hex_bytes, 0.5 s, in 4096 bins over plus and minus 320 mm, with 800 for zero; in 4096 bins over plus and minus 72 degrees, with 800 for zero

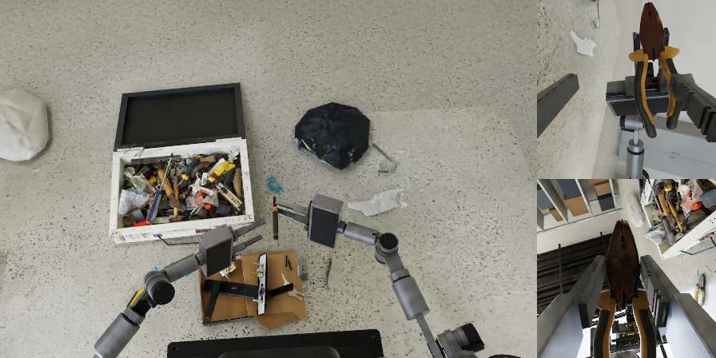R 18 1141 503, -92 12 38, 1 96 -28, 26. L -40 1152 437, 84 20 51, 11 -97 20, 70. Camera 1428, -1 89 46, 100 1 0

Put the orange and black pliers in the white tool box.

800800800800800800FFF78E89280777B7F37423C6
